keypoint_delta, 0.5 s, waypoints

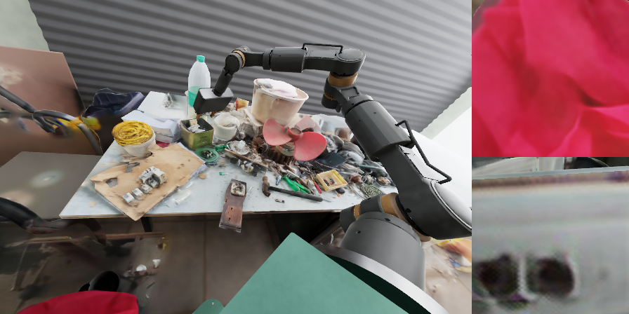R -69 339 667, -29 88 36, 77 0 64, 63. L -532 855 -80, -39 81 43, 72 -3 69, 72. Base. Head -42 45. Camera 511, 13 63 77, 98 -20 0

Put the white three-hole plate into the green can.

R494535506504500502496500496 L500500500 B500500500 E500499
